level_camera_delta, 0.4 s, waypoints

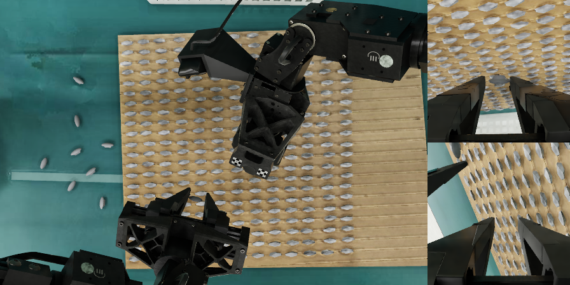R 32 592 10, -24 77 -59, 33 64 70, 15. L -46 607 -48, 10 89 44, -98 0 21, 17. Camera 686, -3 100 5, 100 3 0

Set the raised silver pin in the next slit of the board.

R478490482495504506501 L525496509503517500496
